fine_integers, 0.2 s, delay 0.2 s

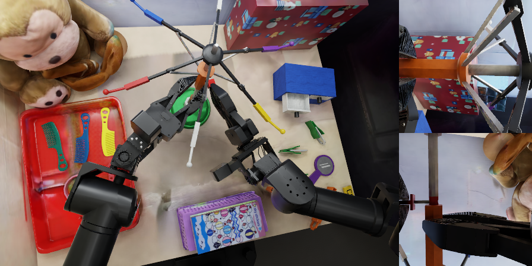R 527 -22 190, 90 42 10, -10 -1 99, 5. L 532 20 219, 65 -76 -5, -76 -65 0, 22. Camera 325 142 731, 16 -19 -97, -15 -97 17
52682,-2201,18999,8828,14424,15592,465,53171,1990,21898,17630,-8082,16753,2194

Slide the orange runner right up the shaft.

52353,-1162,18897,8801,14456,15592,0,53155,1998,21876,17631,-8098,16750,1048
